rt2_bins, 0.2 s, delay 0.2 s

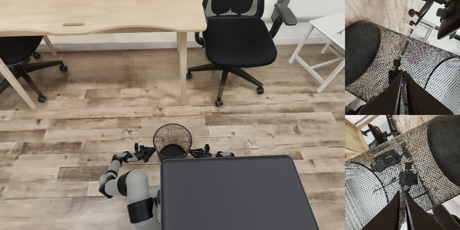R 410 -90 138, 41 91 -7, -45 14 -88, 8. L 437 145 138, 46 -87 -20, 43 2 90, 7. Camera -141 46 1394, 56 -2 -83, -4 -100 -1

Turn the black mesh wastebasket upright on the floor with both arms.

0 128 128 128 128 128 128 232 128 128 128 128 128 129 235
